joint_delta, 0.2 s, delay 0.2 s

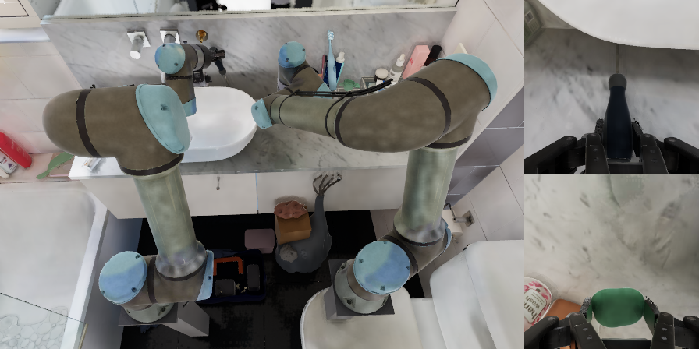R joints -58 -110 -107 -43 83 32, 607 -129 82, 22 0 -97, 0 100 0, 62. L joints -88 -112 -107 1 72 -4, 738 116 230, 76 -28 -58, 16 96 -25, 33. Camera -199 -24 959, 52 -1 -85, -4 -100 -1

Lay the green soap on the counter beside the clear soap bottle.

R449530333645511450460 L500500500500500500467
